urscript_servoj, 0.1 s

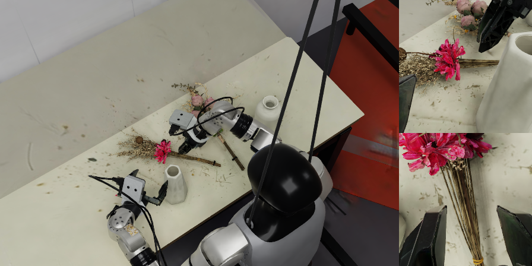R joints -74 -13 20 28 49 84 -6, 360 2 65, 30 37 -88, 53 -83 -17, 35. L joints -12 47 14 -6 -34 25 -60, 295 148 135, 51 -83 -22, -84 -53 4, 82. Camera -256 376 1341, 42 -29 -86, -57 -82 0
servoj([-1.2936, -0.2284, 0.3440, 0.4850, 0.8623, 1.4581, -0.1127]) # right
rq_move(145) # right
servoj([-0.2143, 0.8162, 0.2397, -0.1116, -0.5940, 0.4307, -1.0424]) # left
rq_move(0) # left

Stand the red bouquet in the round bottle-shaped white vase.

servoj([-1.3422, -0.1881, 0.4416, 0.4926, 0.8293, 1.4837, -0.1179]) # right
rq_move(144) # right
